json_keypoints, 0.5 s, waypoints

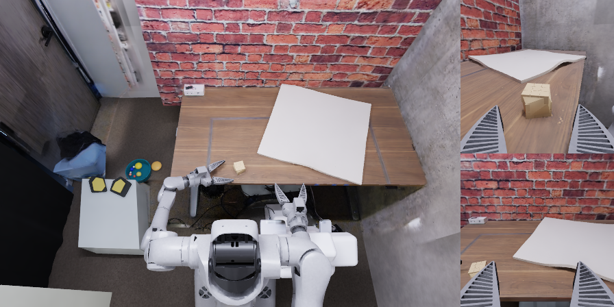R 346 -260 239, 94 0 -34, -1 -100 -1, 119. L 516 40 51, 38 -89 -26, -92 -39 0, 118. Camera -131 -1 1399, 49 2 -87, 0 -100 -2
{"right": {"points": [232.8, -259.8, 279.5, 346.0, -190.7, 239.2, 345.2, -329.3, 237.8]}, "left": {"points": [470.8, 146.5, 82.6, 452.2, 12.9, 51.5, 579.5, 66.9, 50.8]}}

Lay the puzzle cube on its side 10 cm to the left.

{"left": {"points": [477.8, 135.5, 80.2, 459.8, 1.9, 48.4, 587.0, 56.4, 48.7]}}
